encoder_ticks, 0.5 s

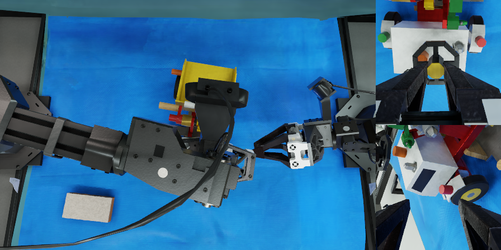R joints 18 -20 67 33 -26 42, -60 -130 135, -5 91 -42, 42 -36 -83, 48. L joints -15 30 -32 14 96 -97, -77 -11 176, 26 0 -97, -12 -99 -3, 15. Camera -136 20 657, 23 -1 -97, 1 -100 1
2250,1825,2805,2418,1757,2528,48,1878,2389,1684,2211,3141,947,15

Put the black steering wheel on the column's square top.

2250,1825,2805,2418,1757,2528,50,1886,2437,1593,2223,3151,1003,0
